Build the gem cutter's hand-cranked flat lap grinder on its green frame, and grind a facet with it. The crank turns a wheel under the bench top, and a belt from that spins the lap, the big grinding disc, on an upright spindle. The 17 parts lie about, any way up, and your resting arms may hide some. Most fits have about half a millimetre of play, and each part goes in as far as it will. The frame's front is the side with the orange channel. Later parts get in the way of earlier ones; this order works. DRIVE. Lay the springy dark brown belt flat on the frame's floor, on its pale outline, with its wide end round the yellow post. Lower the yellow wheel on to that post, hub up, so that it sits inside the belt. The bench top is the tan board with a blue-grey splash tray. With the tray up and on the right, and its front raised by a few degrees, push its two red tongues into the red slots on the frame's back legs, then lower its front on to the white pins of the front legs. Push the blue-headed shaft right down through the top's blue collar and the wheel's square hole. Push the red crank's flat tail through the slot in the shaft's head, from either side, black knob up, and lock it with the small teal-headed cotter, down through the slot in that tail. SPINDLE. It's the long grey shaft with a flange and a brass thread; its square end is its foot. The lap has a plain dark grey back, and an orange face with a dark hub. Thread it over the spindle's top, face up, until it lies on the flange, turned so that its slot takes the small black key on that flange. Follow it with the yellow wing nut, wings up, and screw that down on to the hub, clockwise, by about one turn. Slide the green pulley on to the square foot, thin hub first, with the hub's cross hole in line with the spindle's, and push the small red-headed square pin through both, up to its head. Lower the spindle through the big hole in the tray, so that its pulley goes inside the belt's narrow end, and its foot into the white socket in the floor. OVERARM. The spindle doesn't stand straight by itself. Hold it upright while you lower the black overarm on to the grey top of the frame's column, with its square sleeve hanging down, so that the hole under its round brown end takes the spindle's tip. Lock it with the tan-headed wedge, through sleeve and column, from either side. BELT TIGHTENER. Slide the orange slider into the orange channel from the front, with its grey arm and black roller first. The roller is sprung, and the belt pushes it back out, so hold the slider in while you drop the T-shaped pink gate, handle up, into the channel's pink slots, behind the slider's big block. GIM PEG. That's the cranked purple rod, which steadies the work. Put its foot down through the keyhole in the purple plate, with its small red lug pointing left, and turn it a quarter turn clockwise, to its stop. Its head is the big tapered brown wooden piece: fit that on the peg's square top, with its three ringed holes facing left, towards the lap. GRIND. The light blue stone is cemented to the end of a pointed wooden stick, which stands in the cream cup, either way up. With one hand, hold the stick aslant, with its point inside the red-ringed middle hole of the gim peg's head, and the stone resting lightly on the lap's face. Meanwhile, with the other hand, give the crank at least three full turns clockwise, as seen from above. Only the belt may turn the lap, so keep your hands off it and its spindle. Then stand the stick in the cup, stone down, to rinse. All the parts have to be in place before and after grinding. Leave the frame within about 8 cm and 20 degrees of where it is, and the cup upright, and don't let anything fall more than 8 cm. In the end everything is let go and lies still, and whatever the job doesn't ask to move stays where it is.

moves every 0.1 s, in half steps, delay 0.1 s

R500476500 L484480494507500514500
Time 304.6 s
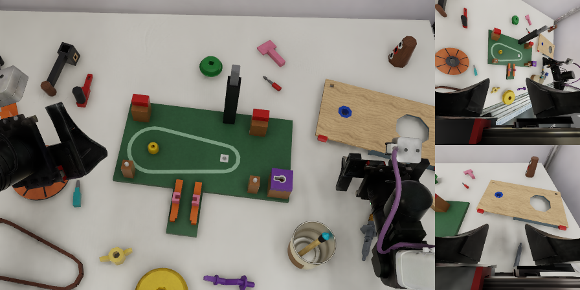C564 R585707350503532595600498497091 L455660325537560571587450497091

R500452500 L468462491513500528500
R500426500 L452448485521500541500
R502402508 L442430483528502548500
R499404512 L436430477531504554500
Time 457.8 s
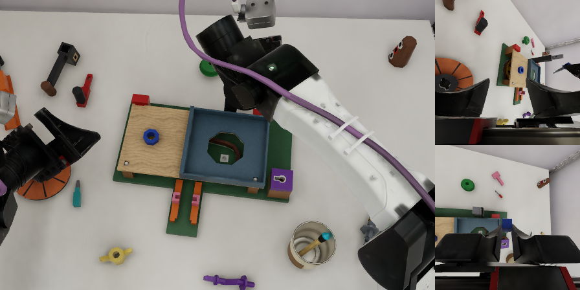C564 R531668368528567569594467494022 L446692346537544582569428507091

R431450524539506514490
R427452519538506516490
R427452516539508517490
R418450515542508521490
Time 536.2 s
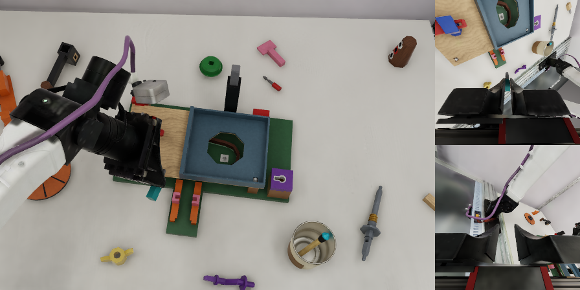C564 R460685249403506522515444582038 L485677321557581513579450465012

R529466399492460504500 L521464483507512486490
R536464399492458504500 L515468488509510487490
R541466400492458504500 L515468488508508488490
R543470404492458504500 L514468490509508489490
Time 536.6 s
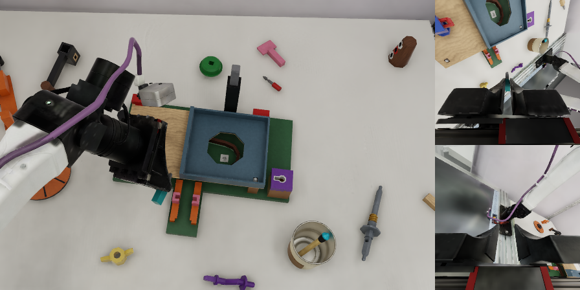C564 R463684236400507505501445584038 L486677320559580512578448464012

R547472404493458503500 L513472492508508491490
R551472406492458502500 L511480495507506493490
R555472407492460502500 L506492502505504496490
R558472409492460502500 L504498505
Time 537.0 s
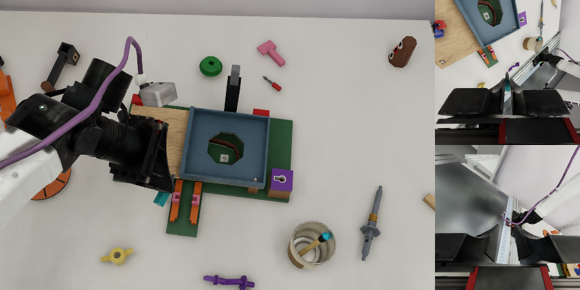C564 R470683220402508484482446582038 L487673318563577512574446460012

R562474411493460500500 L501500506
R564480415494460498500 L501502506
R569480419496458499500 L499502504
R573480419496458499500
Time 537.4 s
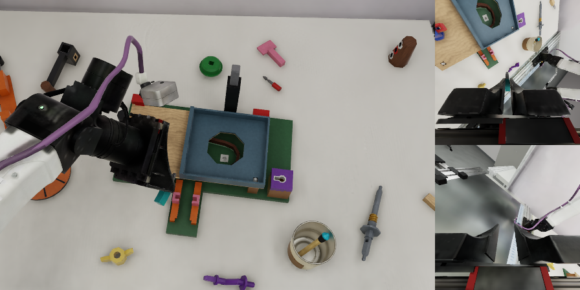C564 R477682207406510466466446577038 L488673319563576513574446459012

R575484423497458498500
R580484426497458498500
R583484430498458496500
R584488436498460496500
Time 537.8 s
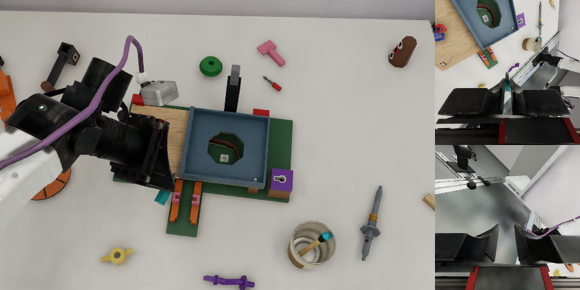C564 R488682196415512449451446569038 L488673319563576513573446459012

R587490438499460494500
R592496441502460494500
R590500447502462494500
R595502455504460493500
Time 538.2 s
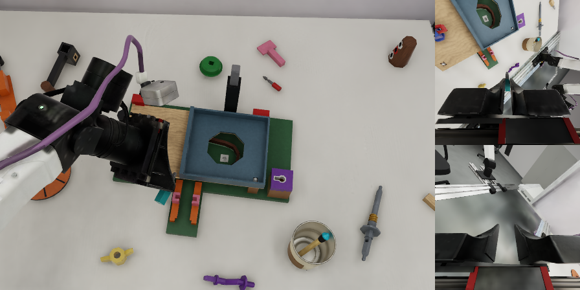C564 R498683188425516436439447559038 L488673319563576513573446459012

R598506462507460493500
R593508468510464492500
R592516482519466493500
R590528495531468494500
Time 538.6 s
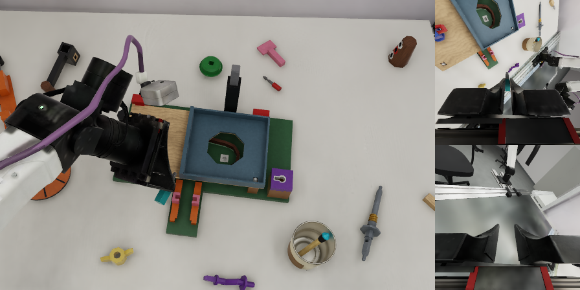C564 R511684181438521425428447545038 L488673319563576513573446459012

R555536529542484494500
R521538555549498499500
R483534575549514502500
R460524582549522506500
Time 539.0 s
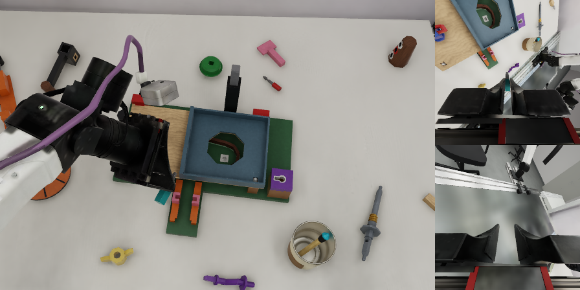C564 R519690185445539426423442527038 L488673319563576513573446459012

R453504570536524507500
R447484568529526510500
R443474570527528513500
R447468565523526513500
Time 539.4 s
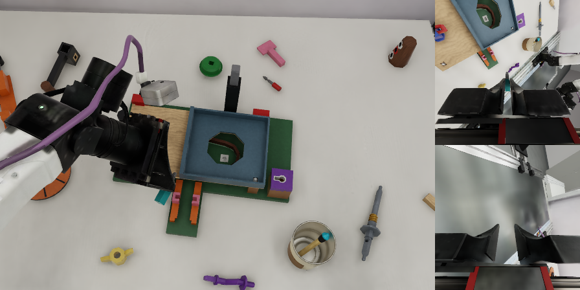C564 R514694195438551440426437523038 L488673319563576513573446459012

R443464570524528514500
R446464574524528514500
R449462569522526514500
R449462577523528513500
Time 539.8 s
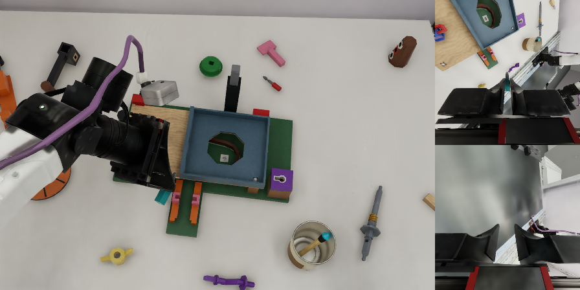C564 R506693205430556455431432524038 L488673319563576513573446459012

R448460581526530512500
R452460576523528513500
R453460582524530511500
R455466585528532509500
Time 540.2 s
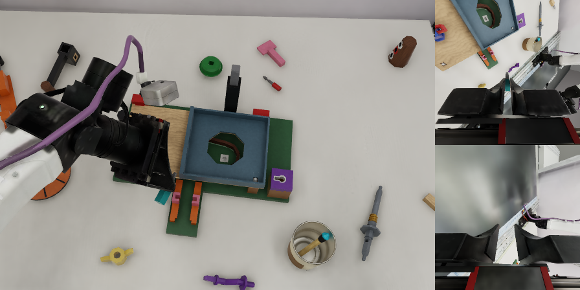C564 R500691216423557472436427524038 L488673319563576513574446459012

R458466580526530508500
R461464584526530508500
R464466589527532506500
R468466584526530505500
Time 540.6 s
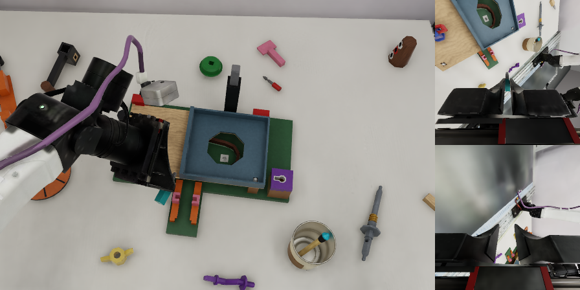C564 R494688230419558492441422522038 L488673319563576513574446459012

R467464589528532504500
R472462592528532504500
R474462589528530504500
R478460594528530504500
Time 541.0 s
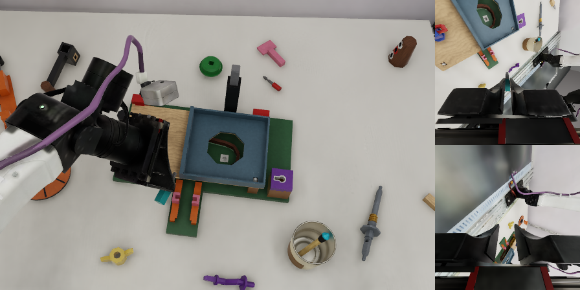C564 R490685242419558511444419521038 L488673319563576513574446459012

R480458595529532503500
R482460589528530502500
R485458591528532502500
R487456595529532500500
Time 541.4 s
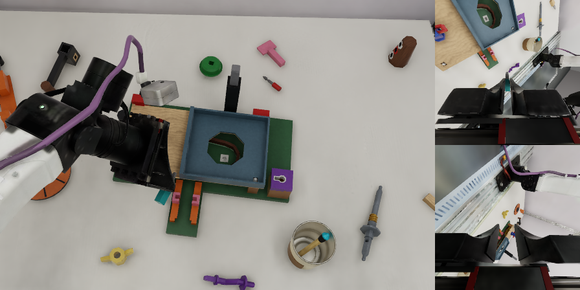C564 R488682255423556529446417517038 L488673319563576513574446459012

R492458591527530499500
R494456595527532499500
R499456595530534498500
R500458589527532499500
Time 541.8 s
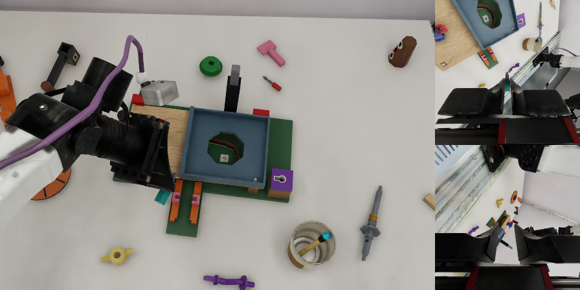C564 R487679266428554543447417515038 L488673319563576513574446459012

R503456593528534497500
R505454597528534494500
R505454590527532496500
R509456595528534494500
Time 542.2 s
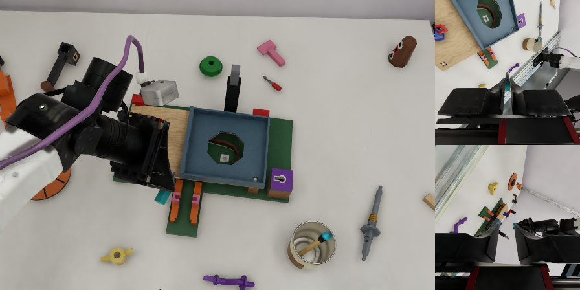C564 R487675281439550561446417513038 L488673319563576513574446459012

R512460594526532493500
R511460592526532493500
R508462585522528496500
R504466570518524498500
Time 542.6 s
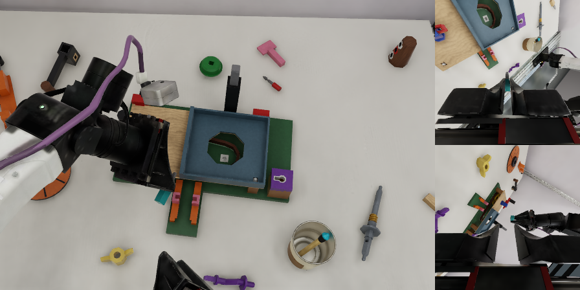C564 R488674294451546574442419512038 L488673319563576513574446459012

R500468558516518501500
R497468548514516504500
R495468540513514506500
R494466534509512508500
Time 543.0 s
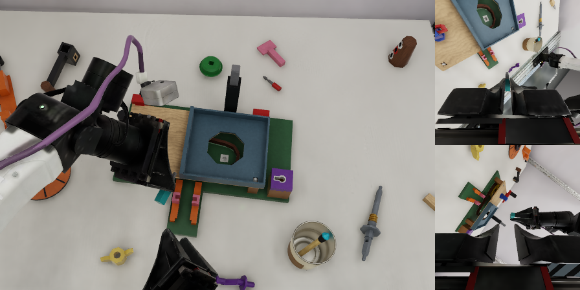C564 R489674301458544579439421512038 L488673319563576513574446459012

R496466531509512508500
R497468529509510508500
R497470529509510508500
R496472528509510508500
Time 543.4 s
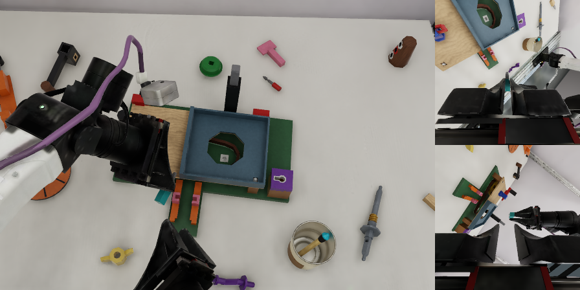C564 R489673304460543581439422512038 L488673319563576513574446459012

R496472524508510510500
R498470518506508509500
R497468512505508511500
R498468511505508511500
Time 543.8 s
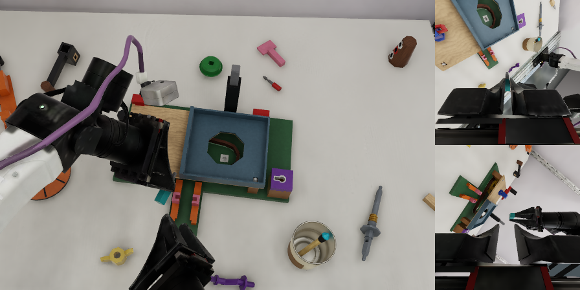C564 R488674306461543582439422512038 L488673319563576513574446459012

R498470511505508511500
R499472512506506509500
R501476510504506508500
R500482507503504507500
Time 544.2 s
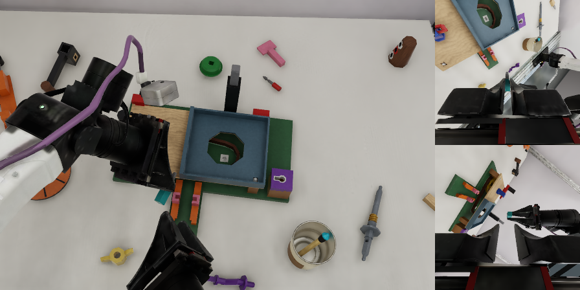C564 R488671307462541583440421511038 L488673319563576513574446459012

R499488504
R500494500
hold
hold
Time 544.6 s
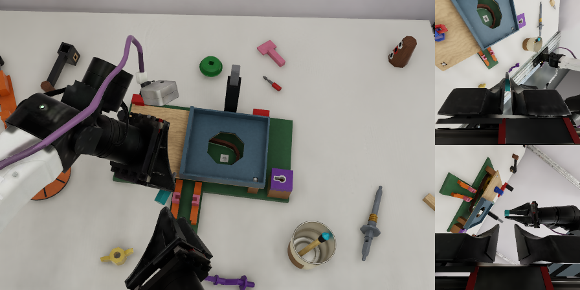C564 R488670308462539584442419511038 L488673319563576513574446459012

hold
R493508514496502502500
R486512524493504503500
R483514529491504503500
R478520526492502502500
R476526518492498502500
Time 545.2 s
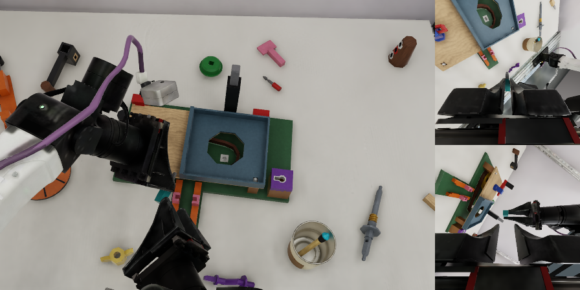C564 R487669312465539585444419514038 L488673319563576513574446459012

R477526513494496501500
R481522507494494501500
R481516507494494501500
R481514507494494501500
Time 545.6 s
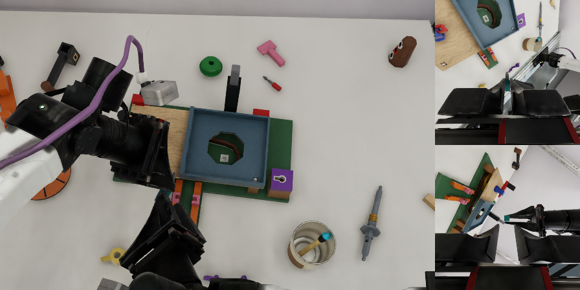C564 R486672315466540585444419516038 L488673319563576513574446459012

R479518510494494501500
R478518512497494501500
R481518511496494502500 L503498495
R481514507496494499500 L504496493
